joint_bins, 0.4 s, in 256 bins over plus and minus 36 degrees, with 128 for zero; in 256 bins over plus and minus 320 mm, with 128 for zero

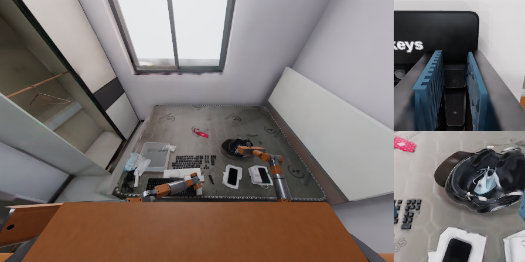R joints 109 -78 -85 -78 16 52 -7, 588 -395 388, 72 0 -69, -2 -100 -2, 88. L joints -105 -115 145 -26 14 50 -68, 396 19 144, 19 0 -98, 1 -100 0, 16. Torso joints 294. Base. Camera 59 -2 1148, 69 0 -73, 0 -100 0

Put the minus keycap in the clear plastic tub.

128 128 128 128 128 128 128 255 135 140 125 101 120 127 141 0 128 128 128 128
